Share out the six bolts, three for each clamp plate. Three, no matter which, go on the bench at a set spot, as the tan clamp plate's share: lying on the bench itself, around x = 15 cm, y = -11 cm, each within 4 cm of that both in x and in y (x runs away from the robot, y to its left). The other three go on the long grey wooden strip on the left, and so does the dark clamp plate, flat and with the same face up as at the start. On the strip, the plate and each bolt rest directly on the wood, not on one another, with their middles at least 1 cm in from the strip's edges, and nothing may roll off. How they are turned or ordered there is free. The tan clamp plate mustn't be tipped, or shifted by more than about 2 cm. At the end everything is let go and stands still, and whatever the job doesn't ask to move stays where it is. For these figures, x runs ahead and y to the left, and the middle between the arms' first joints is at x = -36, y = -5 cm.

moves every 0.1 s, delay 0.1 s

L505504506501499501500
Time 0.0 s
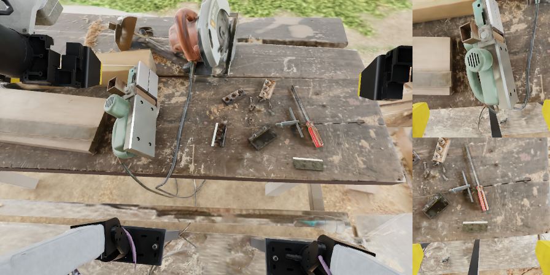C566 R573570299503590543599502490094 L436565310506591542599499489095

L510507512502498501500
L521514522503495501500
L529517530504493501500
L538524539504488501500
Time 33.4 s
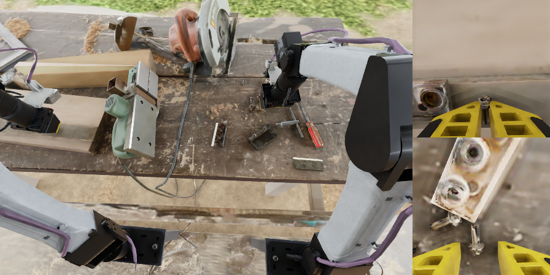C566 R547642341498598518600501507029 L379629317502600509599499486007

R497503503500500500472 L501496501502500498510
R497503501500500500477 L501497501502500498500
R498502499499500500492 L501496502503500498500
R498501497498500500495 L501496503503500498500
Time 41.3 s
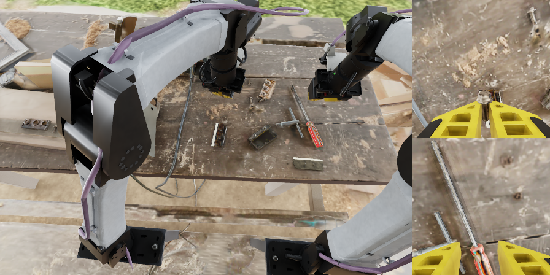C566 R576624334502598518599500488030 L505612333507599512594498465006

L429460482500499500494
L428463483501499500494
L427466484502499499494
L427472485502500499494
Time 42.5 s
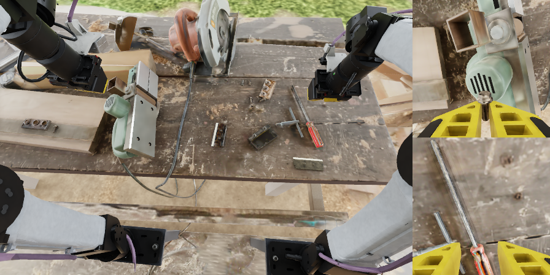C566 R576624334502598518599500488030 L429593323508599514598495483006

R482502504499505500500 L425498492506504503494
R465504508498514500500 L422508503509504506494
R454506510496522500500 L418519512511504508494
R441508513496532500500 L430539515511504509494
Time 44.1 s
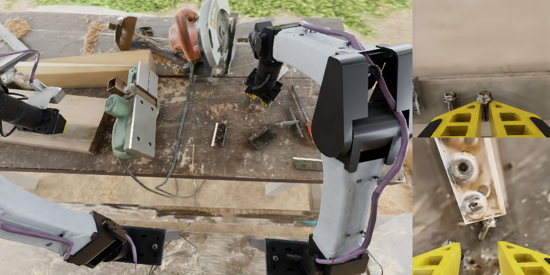C566 R538640344506599510578502438030 L386627316504598518599498486006

R508516497499502498500 L501513501
R507517497499502497500 L503514499
R507517496498502497500 L505515496499500498494
R508514496499502497500 L504512497
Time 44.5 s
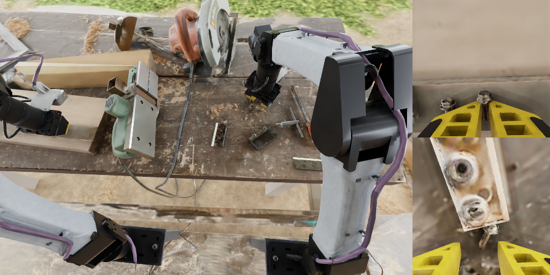C566 R538642344506599510578502438030 L386629317504598518599499486006

R509514496498502497500 L504512497
R509513496498502497500 L505512497
R509513496499502497500 L505512497
R508513496498502497500 L504512497
R508513496498502497500 L504512497
R509514496498502497500 L504512497
R509513496499502497500 L504512497
R508506498498502497500 L503505498
R508500500498502497500 L502499498
R508502501498502497495 L501497499499500499514
R508504501499502498495 L501496500499501499512
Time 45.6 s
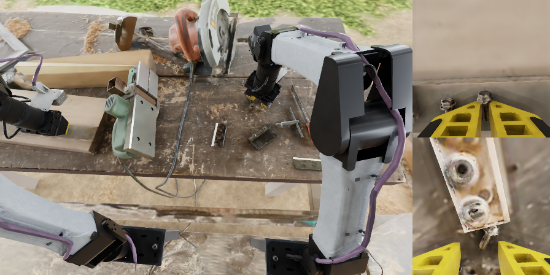C566 R537642345506599510578502438030 L386629317504598518599498486007

R508506499499502498471 L500496501499500499510
R508507498499502498474 L499496501
R507505496498502497490 L499496501
R507504495498502497493 L499496501
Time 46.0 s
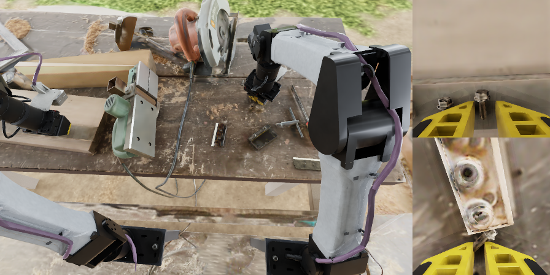C566 R537642345506599510578502438008 L387629316506598516599496486017

R508495494497501497493 L498496501
R509486495498501498493 L498496502
R505474498499492498493 L500490500
R501465502501483499493 L502485497499500500500
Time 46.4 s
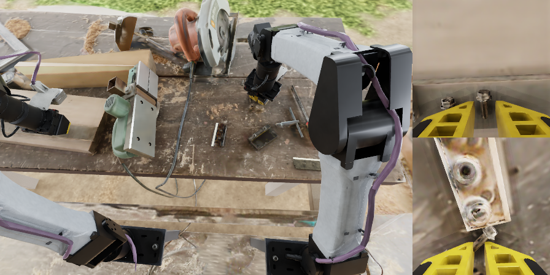C566 R537640345506599509578501438008 L386628317506598517599497486017

R489466512503472500493 L504473496
R479469520504465502493 L505461497499500499500
R473484523505462502493 L511448498
R471505521503462502493 L517438498
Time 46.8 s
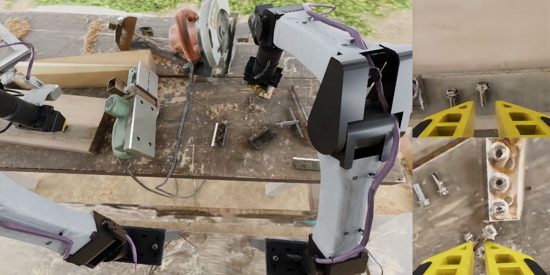C566 R534630351502599515591504458008 L386623317507599515599495486017

R481528508498471500493 L529433498501498500500
R489536505498479500493 L539433501
R496527503500488500493 L551442503501497500500
R499519502501493501493 L557451504500496500500
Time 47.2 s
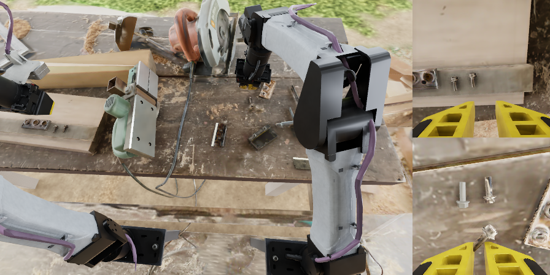C566 R528636354498599514599504484008 L393604319506598518599496485017

R500514502501496501493 L563466503500495500500
R500513502 L564474505501494501500
R501513501 L564484506501493501500
R501515499 L564491506501492501500
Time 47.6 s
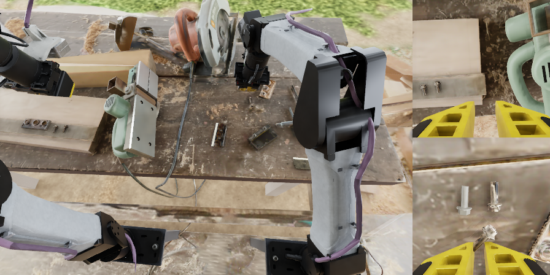C566 R527639355497599516599505489008 L413594324507598518599496484017

R501516498 L563497505501491501500
R502515498 L561499506501491501500
R502511498499500500514 L560497509503490501506
R502508498499499500511 L559495512504490501506
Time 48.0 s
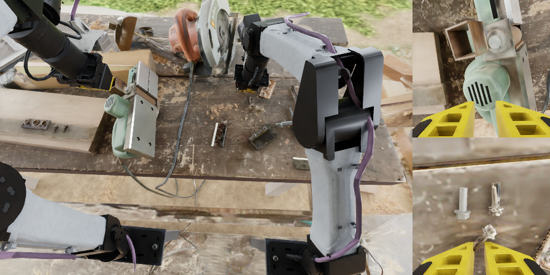C566 R527641355497599516599505489009 L436594326508598516599495485018

R502505498499500500509 L559496514505490501505
R502504497 L560498517505490501500
R502494496498500500500 L560502520505490501500
R503485496 L560506520504490501500
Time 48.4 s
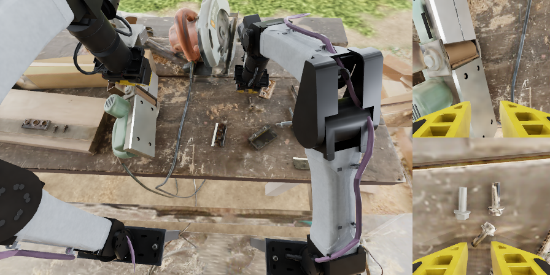C566 R527641355497599516599505489019 L458593329508598517599494487024

R511470493499500500500 L559510520505491501500
R519460492501500500500 L559512520505491501500
R540462480502500499500 L558516520506491500500
R558461474505500499500 L559518520506491500500
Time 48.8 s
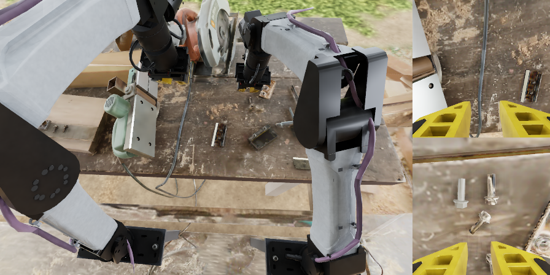C566 R529637353498599513599504490019 L479598333507598517599494490024

R572467466505500498517 L557522519506492500500
R574473469507500498517 L558523520506492500500
R570480471507498498524 L556526519506492500500
R566483470506497498515 L555528519506493500500
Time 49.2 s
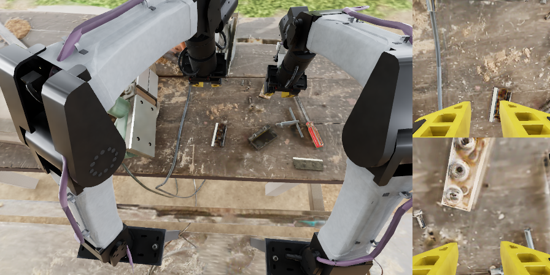C566 R551629341499599513599502486038 L499607336507598518600494493024

R557484475506496498508 L555529517506493501500
R550484478506496498500 L555530517505494501500
R536486484506496499500 L553532516505494500500
R527488486505496499500 L548534514505494501500
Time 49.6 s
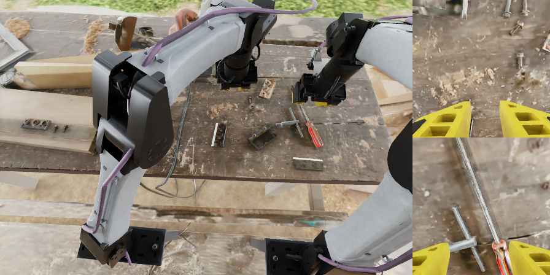C566 R570627331502599514599500485049 L518618341508598520600493496024

R514490492504496500500 L535536510504495501500
R506491496504497500500 L526536509504495502500
R502492499504498500500 L513531505503496502500
R501492499504499500500 L509525507505496501500
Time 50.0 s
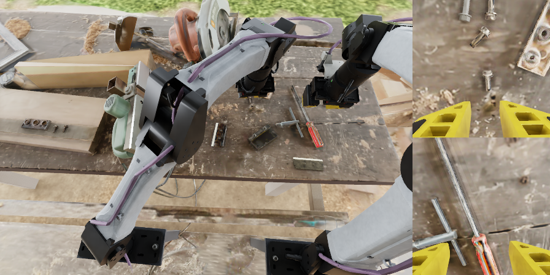C566 R575626329502599514599499488049 L530630343507598520600493498024

R501492499504499500500 L505517506505497501500
R501492498503499501500 L503515504504498501500
R502492499503500501500 L502513503504499502500
R502494500 L500514501503499502500
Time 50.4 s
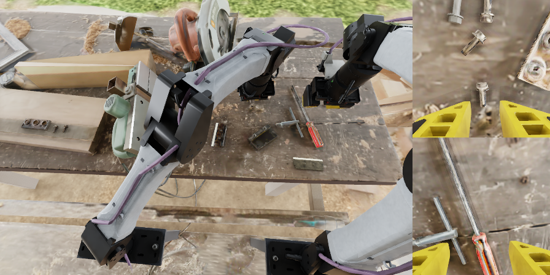C566 R575625329502599517599500489049 L531635344508597522600492500024

R501498500 L500514501503499503500
L500513501503499502500
R500502500 L501511502503499502500
L500514501503499502500
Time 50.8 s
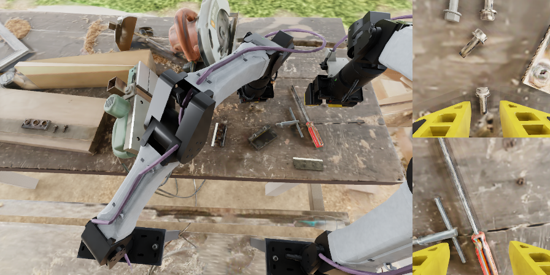C566 R575624329501598518599501489049 L531638344508597522600492500024

L500514501503499503500
L499516500502499503500
L499515500502499503500
L499515499502499503500
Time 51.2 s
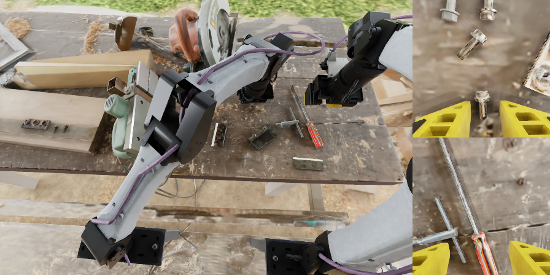C566 R575624329501598518599501489049 L531639345508597522600492500024

L499515500502499503500
L499515499502499503500
L499515499502499502500
L499515499501499502500
L499515499
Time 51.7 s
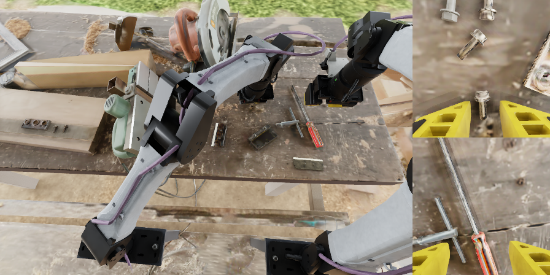C566 R575624329501598518599501489049 L531639345508597523600492500024

L499515499
L499515499
L497511498500499503475
L496507496500499504475
